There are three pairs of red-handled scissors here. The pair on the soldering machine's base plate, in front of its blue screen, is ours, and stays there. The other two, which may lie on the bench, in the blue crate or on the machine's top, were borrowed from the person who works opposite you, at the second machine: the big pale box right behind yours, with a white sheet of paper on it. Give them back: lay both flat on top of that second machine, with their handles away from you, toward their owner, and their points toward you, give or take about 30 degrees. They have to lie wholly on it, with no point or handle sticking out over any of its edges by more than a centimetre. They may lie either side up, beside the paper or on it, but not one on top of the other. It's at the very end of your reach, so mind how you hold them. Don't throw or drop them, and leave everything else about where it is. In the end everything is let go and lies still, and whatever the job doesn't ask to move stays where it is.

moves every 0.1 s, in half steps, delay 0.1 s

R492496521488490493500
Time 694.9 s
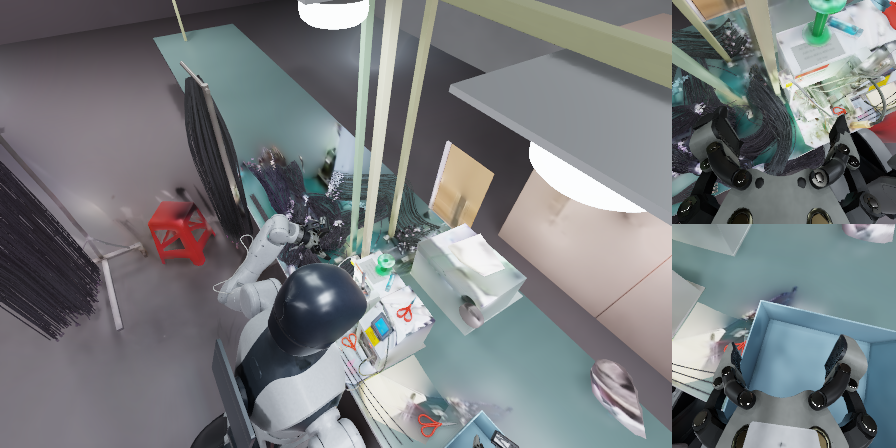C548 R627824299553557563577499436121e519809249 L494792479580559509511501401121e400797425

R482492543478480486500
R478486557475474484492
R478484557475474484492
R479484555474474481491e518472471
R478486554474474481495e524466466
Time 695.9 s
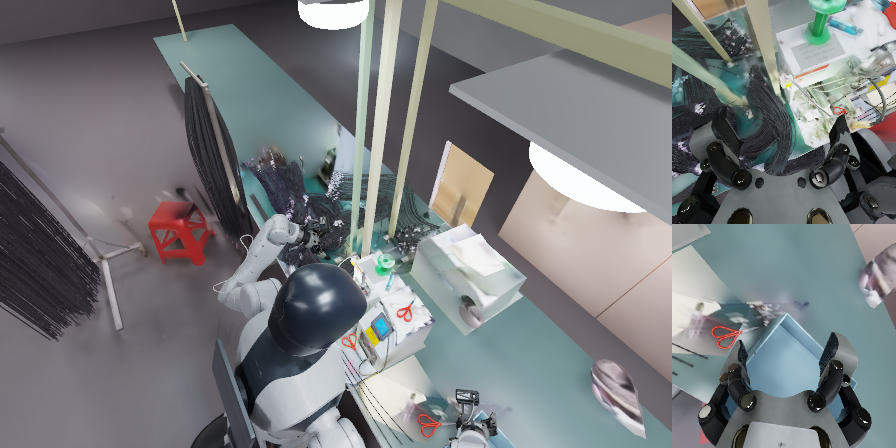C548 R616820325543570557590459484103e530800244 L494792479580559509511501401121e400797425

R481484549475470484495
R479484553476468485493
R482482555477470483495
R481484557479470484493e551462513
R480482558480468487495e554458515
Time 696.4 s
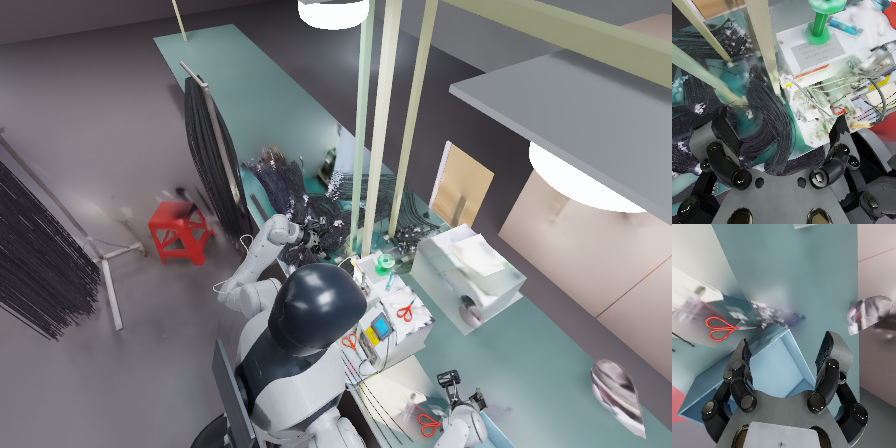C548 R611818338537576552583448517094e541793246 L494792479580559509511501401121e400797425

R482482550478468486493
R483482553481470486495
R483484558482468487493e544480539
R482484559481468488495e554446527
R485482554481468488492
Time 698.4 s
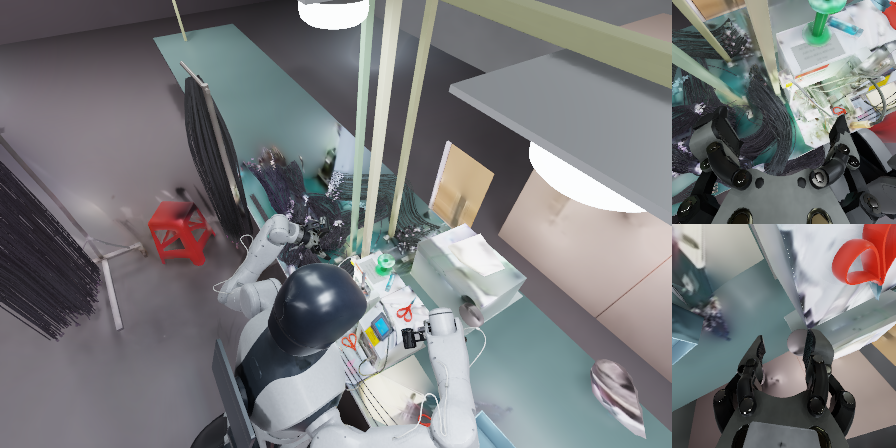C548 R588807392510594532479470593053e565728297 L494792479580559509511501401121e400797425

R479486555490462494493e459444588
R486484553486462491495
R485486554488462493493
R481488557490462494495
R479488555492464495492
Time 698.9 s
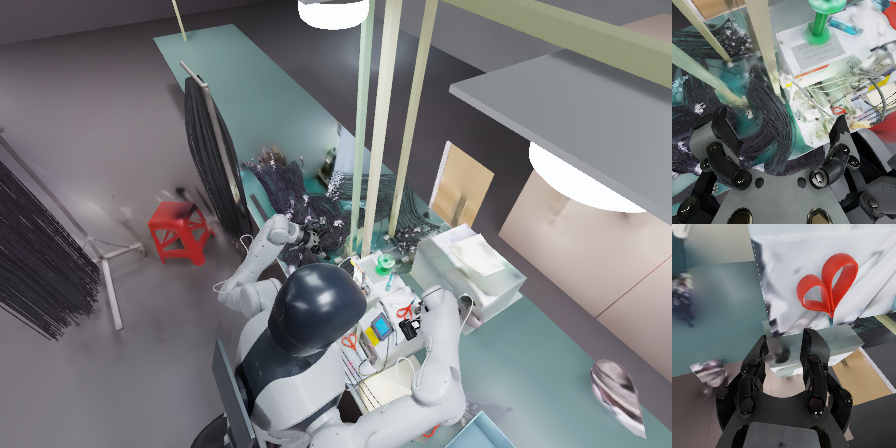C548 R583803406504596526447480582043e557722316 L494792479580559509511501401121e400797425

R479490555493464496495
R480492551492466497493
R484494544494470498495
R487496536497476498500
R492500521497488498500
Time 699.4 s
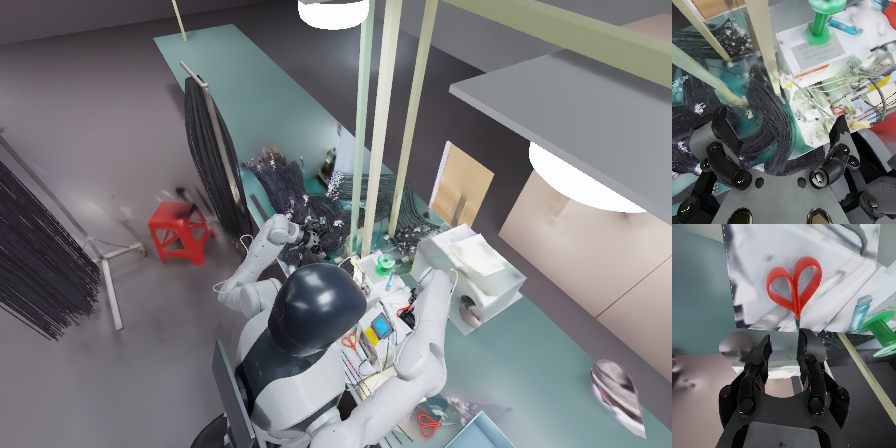C548 R579801416500597523428484567035e551725328 L494792479580559509511501401121e400797425

R492500516497490501495
R494500517497488501500
R494500517498488499500
R492500516498490499500
R493500515498490499500
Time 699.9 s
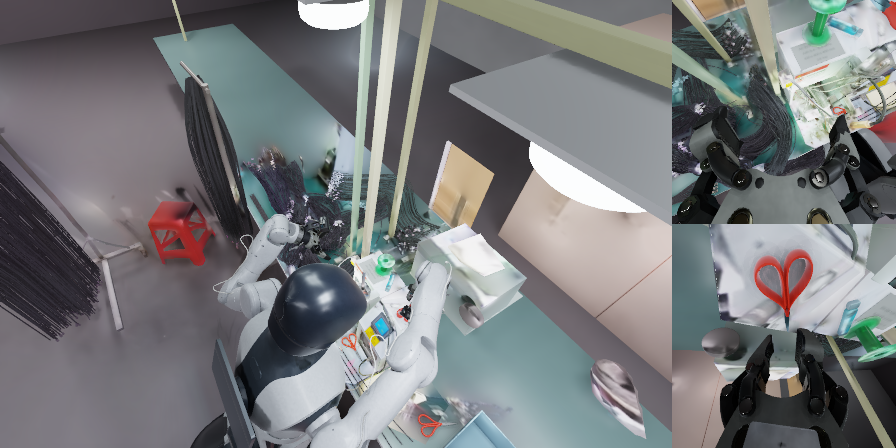C548 R577800419498598521422485560031e548729334 L494792479580559509511501401121e400797425

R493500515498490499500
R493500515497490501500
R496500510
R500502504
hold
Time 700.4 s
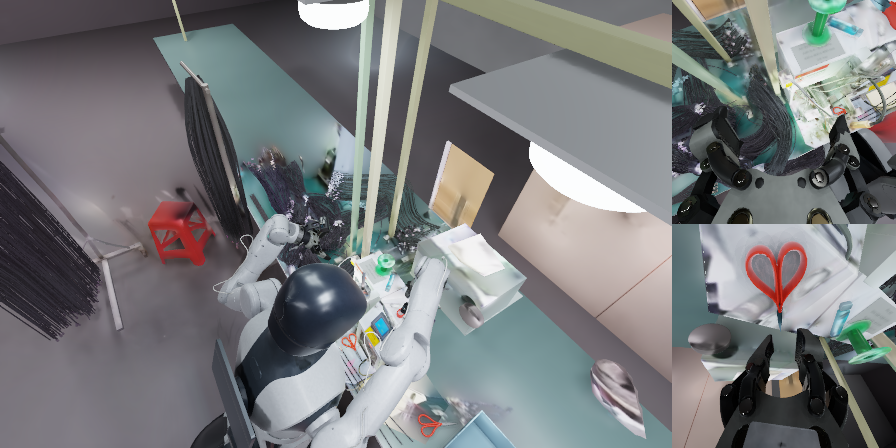C548 R576800422496598520418486556031e545732338 L494792479580559509511501401121e400797425

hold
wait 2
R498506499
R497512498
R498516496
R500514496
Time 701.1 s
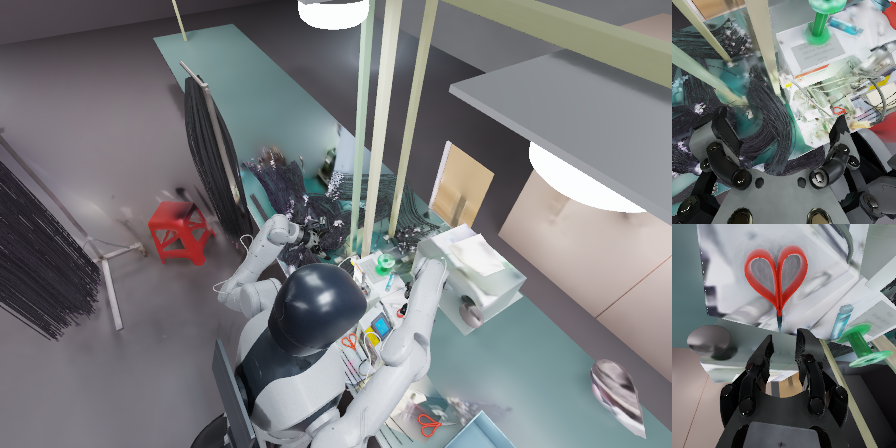C548 R576802422496598519418486555031e546732338 L494792479580559509511501401121e400797425

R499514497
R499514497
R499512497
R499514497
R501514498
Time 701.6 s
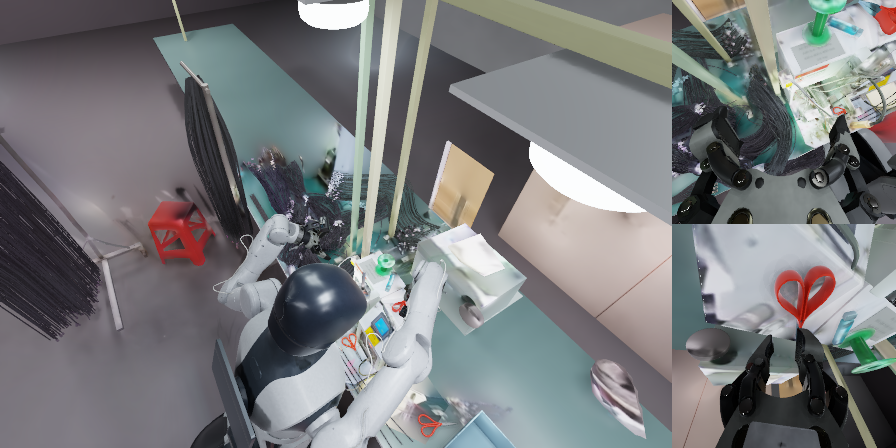C548 R576805421497598519418486555031e547733337 L494792479580559509511501401121e400797425

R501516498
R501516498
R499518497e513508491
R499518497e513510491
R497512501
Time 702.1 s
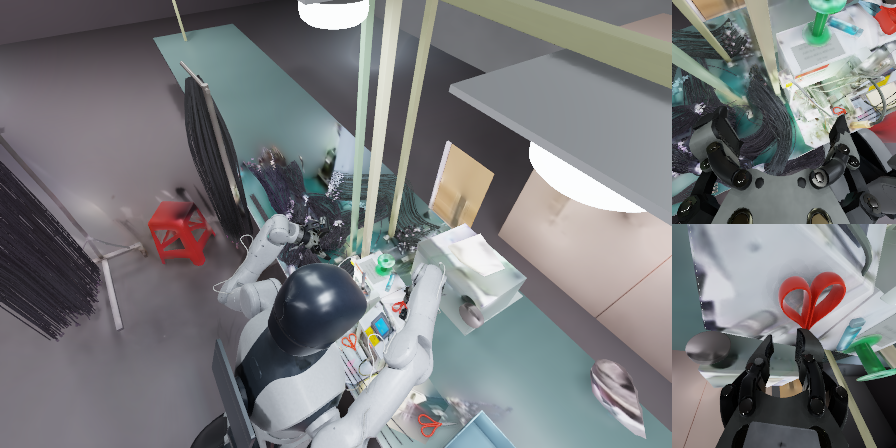C548 R576809421497598519418487555031e548734337 L494792479580559509511501401121e400797425

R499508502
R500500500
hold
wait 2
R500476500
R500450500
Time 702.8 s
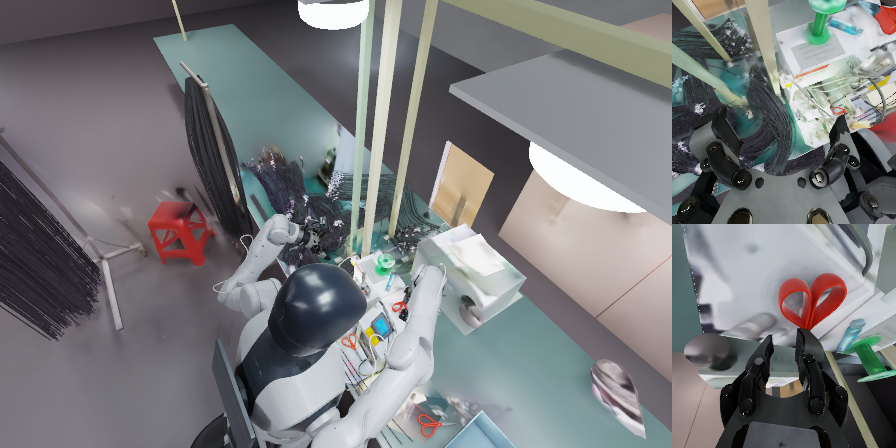C548 R576809420496598518418486555031e548734336 L494792479580559509511501401121e400797425

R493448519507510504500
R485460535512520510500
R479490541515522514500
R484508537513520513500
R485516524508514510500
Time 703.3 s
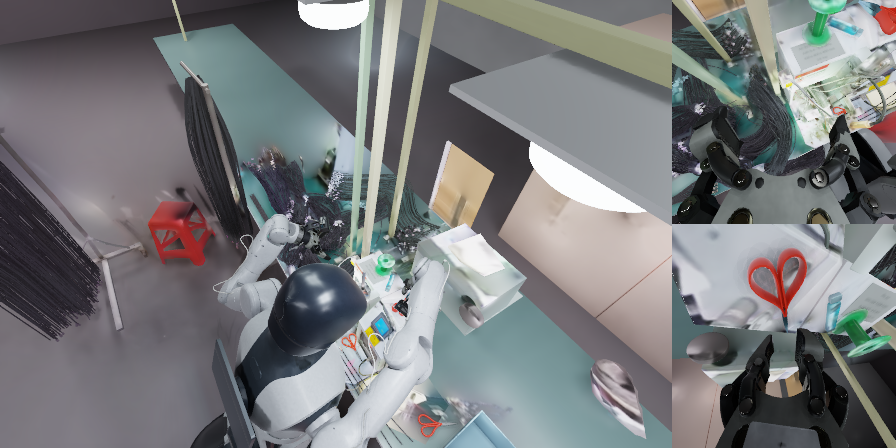C548 R572802427492596527428475565031e547734337 L494792479580559509511501401121e400797425

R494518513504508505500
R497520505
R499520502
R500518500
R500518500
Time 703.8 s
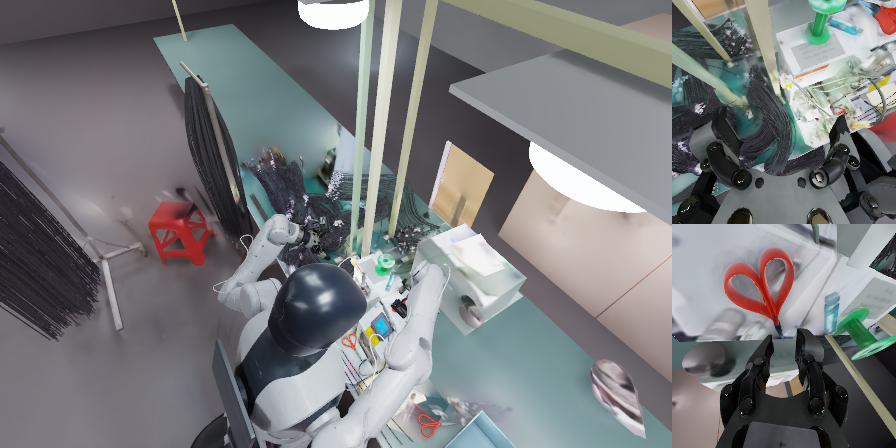C548 R572806429491595529431473567031e548737337 L494792479580559509511501401121e400797425

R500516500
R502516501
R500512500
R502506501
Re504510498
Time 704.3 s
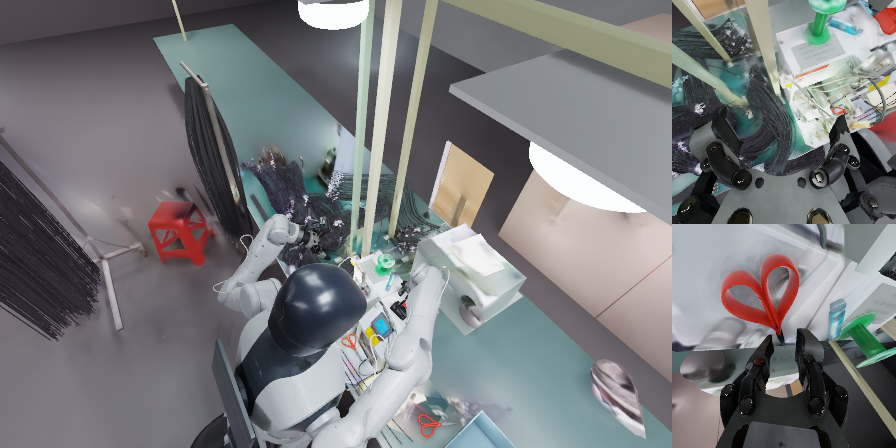C548 R571809428491595529431472567031e548738337 L494792479580559509511501401121e400797425

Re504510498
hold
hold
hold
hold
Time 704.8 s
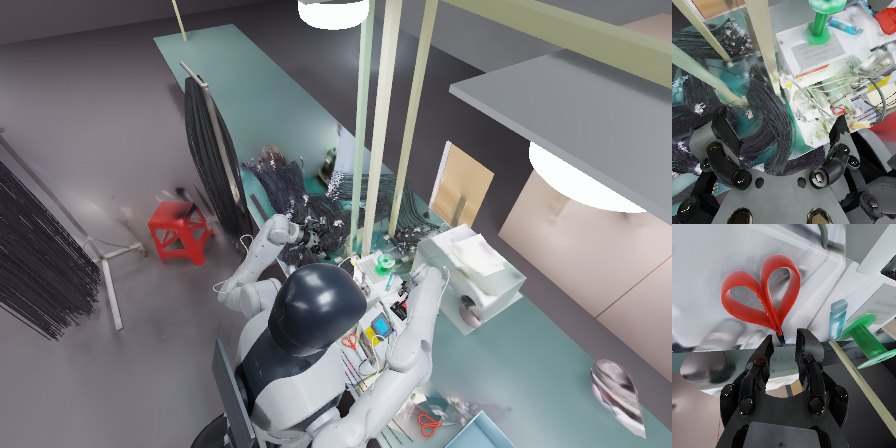C548 R571809429490595529431472567031e549739337 L494792479580559509511501401121e400797425

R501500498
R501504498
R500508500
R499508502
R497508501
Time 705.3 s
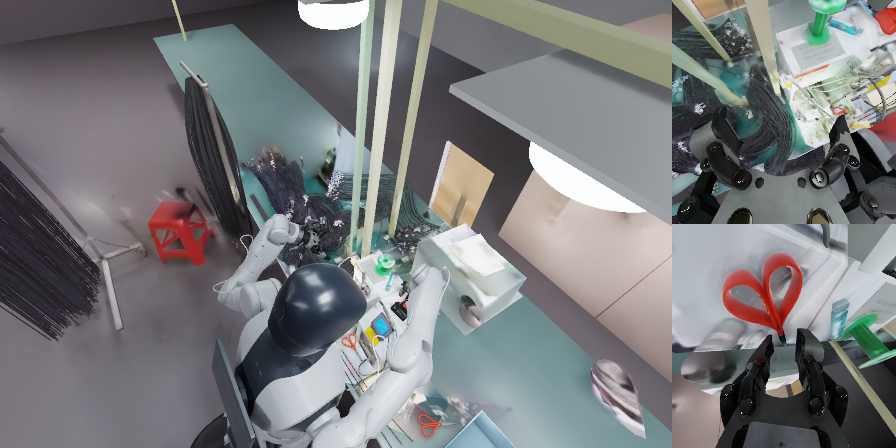C548 R572810428491595529431472567031e549739337 L494792479580559509511501401121e400797425

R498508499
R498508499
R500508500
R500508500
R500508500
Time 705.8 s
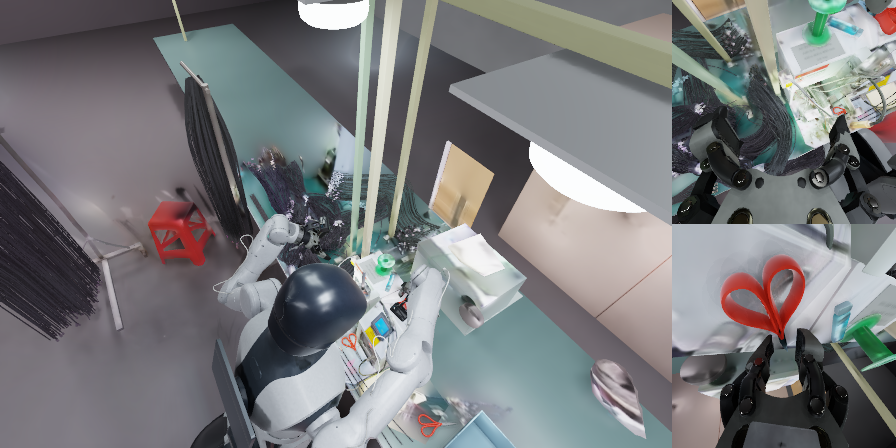C548 R572811428491595530431472567031e549740337 L494792479580559509511501401121e400797425

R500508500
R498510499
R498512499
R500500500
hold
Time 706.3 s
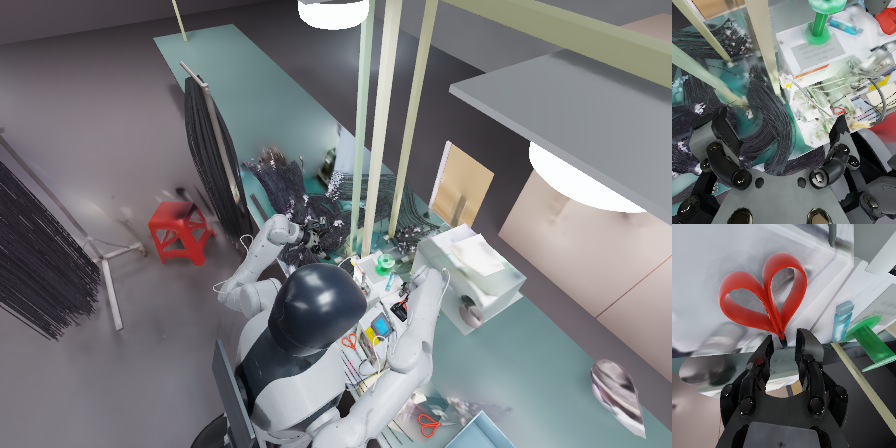C548 R572812429491595530431472567030e549740337 L494792479580559509511501401121e400797425

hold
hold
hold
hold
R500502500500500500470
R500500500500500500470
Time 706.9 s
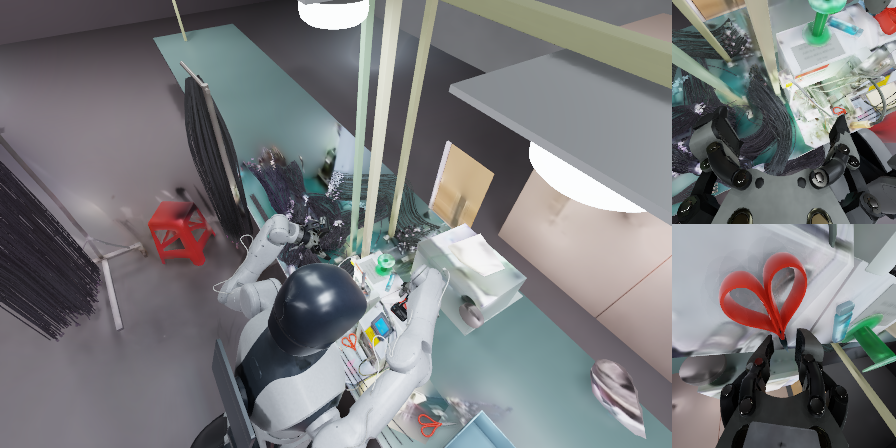C548 R572812429491595530431472567019e549740337 L494792479580559509511501401121e400797425

R500500500500500500482
R500500500502500501492
R500500500502500501492
R500498500500500500492
R502474489501512503492
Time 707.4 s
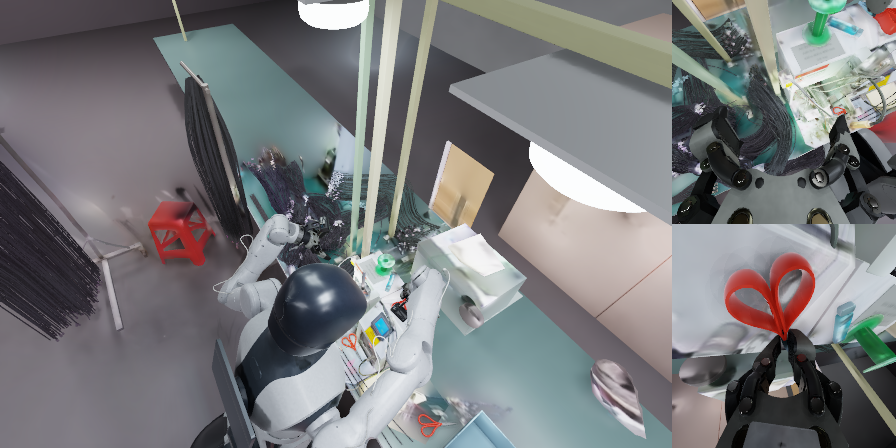C548 R572812428490595530431472567009e550739335 L494792479580559509511501401121e400797425

R502448478500524504492
R510444466501532506492
R510458461503536507492
R508470458502538508492
R507470459502538508492
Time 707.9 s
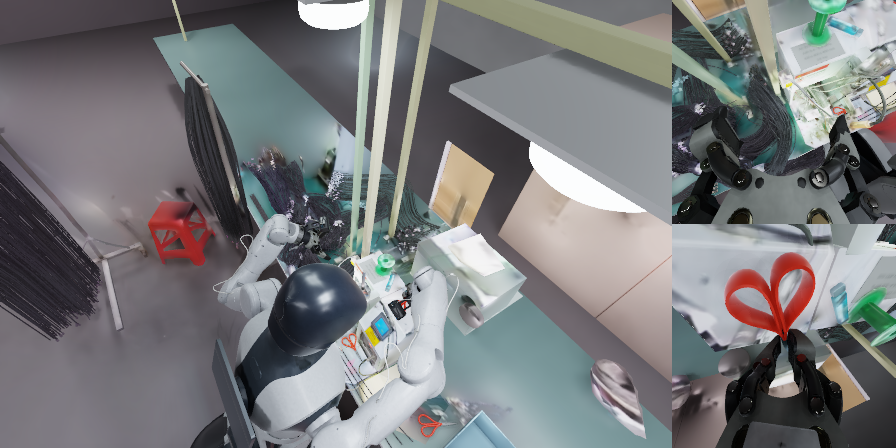C548 R573803421494595532455469584009e556732325 L494792479580559509511501401121e400797425

R507472459504538509492
R505474458504536509492
R505474458503536511492e511464448
R505476458503536511492e496440457
R516476456501538506492
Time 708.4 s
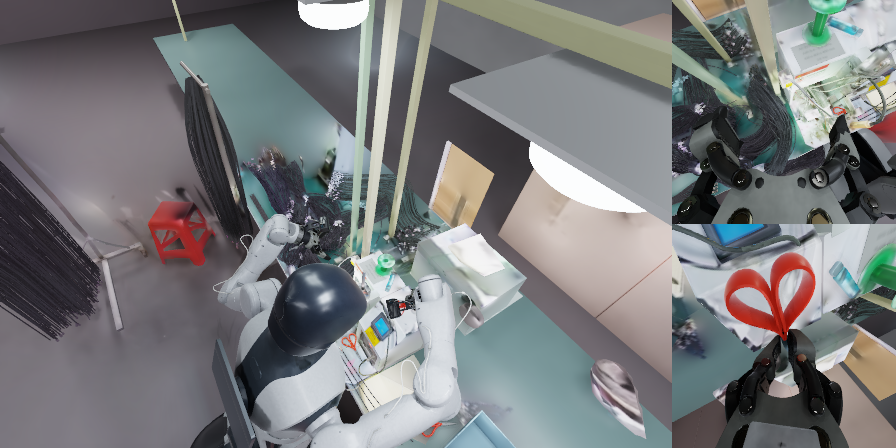C548 R574796410497593536493464593009e561726312 L494792479580559509511501401121e400797425

R516476456501538506492
R511482460499538509492e490456468
R511484464497538508492e482452477
R513486468495538504492
R509490470495538504492
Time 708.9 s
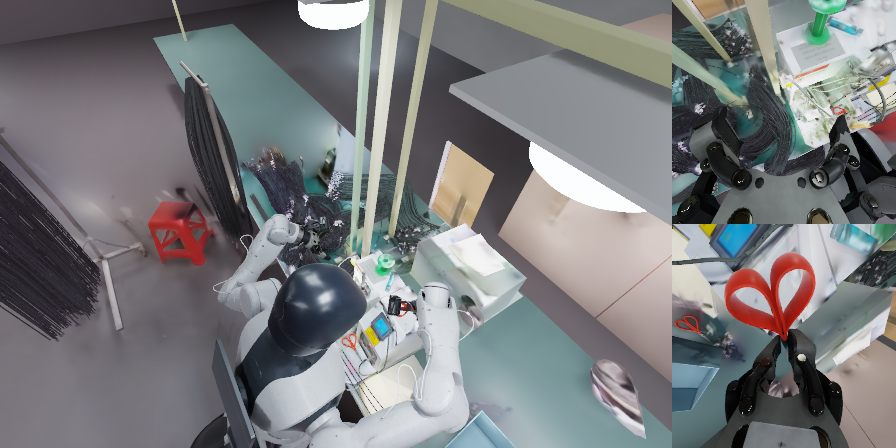C548 R575793403501594535525466590009e558716306 L494792479580559509511501401121e400797425

R509494475495538504492
R508496476494536506492
R508500479492536505492e466462516
R509502482492538502492e465466523
R510506485488538500492
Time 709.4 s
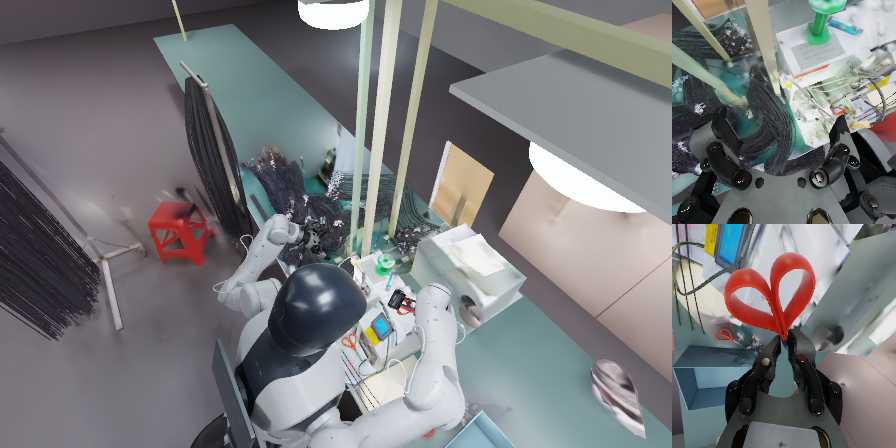C548 R577793397507596528560473575009e552708309 L494792479580559509511501401121e400797425

R506510490488536500492
R509512496489536498492
R508514498488536497492
R507518500486538496492
R506520502486536496492e493522541
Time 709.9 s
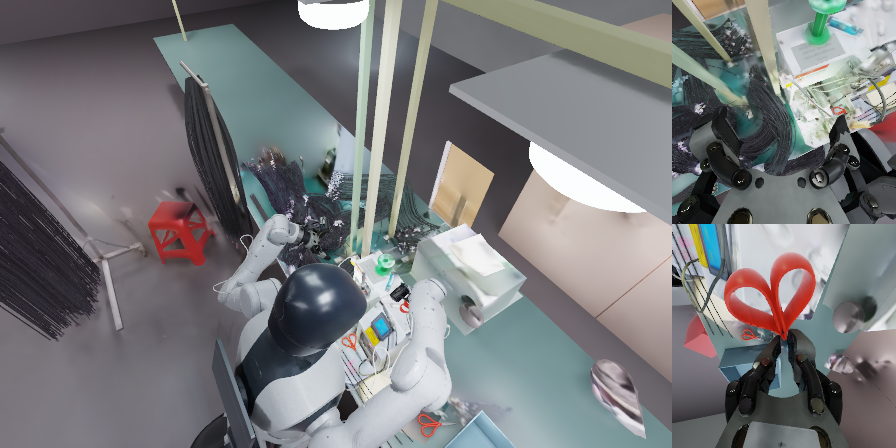C548 R579796397515598516581479555009e546706317 L494792479580559509511501401121e400797425

R505524503486536496492e500528538
R501524506489536498492
R501524506489536495492
R504524505488536493492
R504524505491532492492
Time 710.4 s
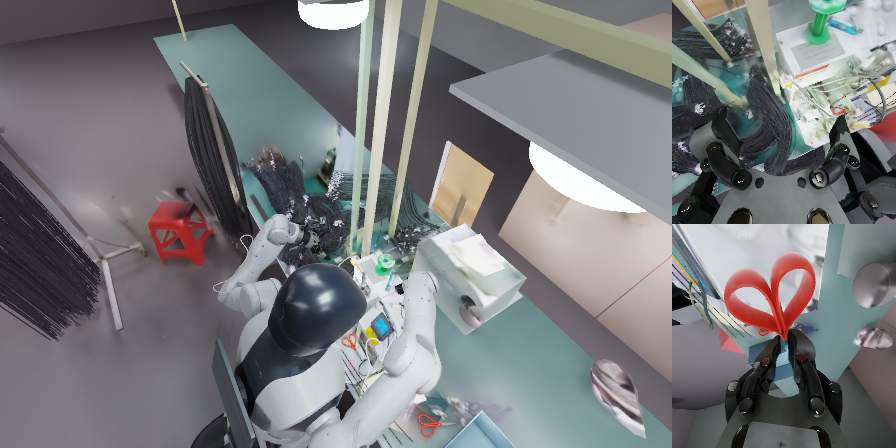C548 R580801397522598500594479528009e544712326 L494792479580559509511501401121e400797425

R502520504493528493492e502534527
R502516501492524495492e506534520
R500516504495522497492
R500516504494522494492
R501516503494524491492
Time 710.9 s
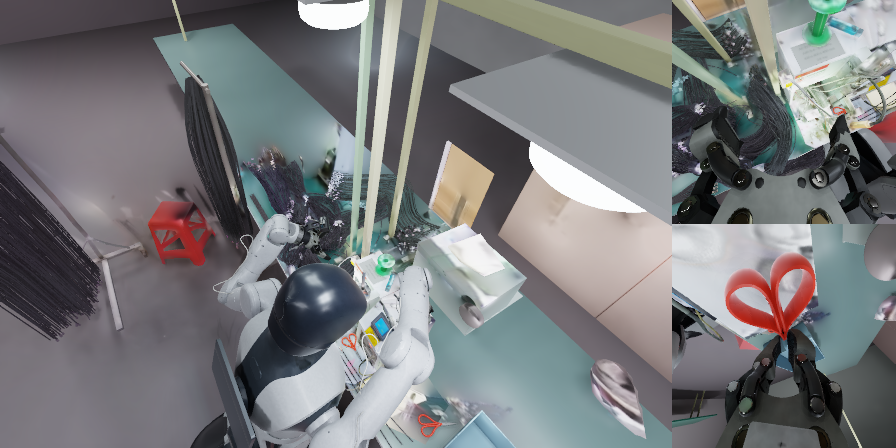C548 R582805398526596488596474507009e543719333 L494792479580559509511501401121e400797425

R499512502496514495492
R497506501
hold
hold
hold
